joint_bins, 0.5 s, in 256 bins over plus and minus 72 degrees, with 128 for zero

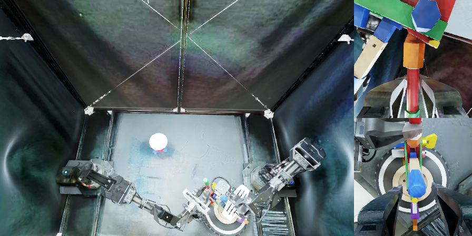R joints 38 -18 22 -16 82 80, -129 -219 214, 18 20 -96, 77 -63 1, 42. L joints -26 43 -17 92 71 42, -67 -144 182, 71 -69 -12, 60 69 -40, 13. Camera -213 27 1238, 44 -1 -90, 1 -100 2

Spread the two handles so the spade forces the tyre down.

131 127 121 128 136 128 168 128 128 128 128 128 128 0
